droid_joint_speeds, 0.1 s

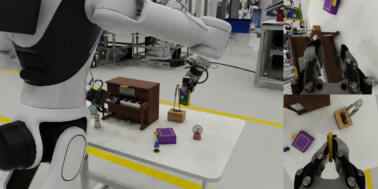R joints -21 -32 16 -79 -30 -52 41, 471 -271 194, 14 48 -87, 96 -27 0, 8. L joints 68 -49 -13 -111 131 -7 -18, 258 -36 124, 45 -74 -50, -53 23 -82, 39. Camera -658 -730 565, 81 50 -31, 52 -85 0

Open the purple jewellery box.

[-0.22, -0.08, 0.03, 0.30, -0.50, -0.10, -0.51, 1.00, -0.17, -0.42, 0.20, 0.39, 0.39, -0.04, 0.06, 0.67]
